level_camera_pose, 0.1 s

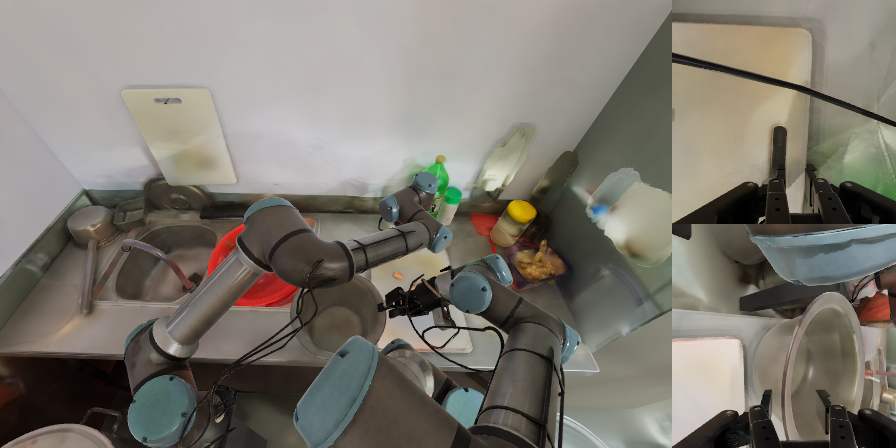R 144 786 375, -71 70 3, -70 -71 2, 46. L 274 905 696, 0 100 0, -3 0 100, 21. Camera 928, 0 75 66, 100 -1 0
R536697344429570503430429502046 L568726424500600500497500600021

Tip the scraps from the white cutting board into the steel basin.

R539694343429570502430429502046 L568726424500600500497500600000
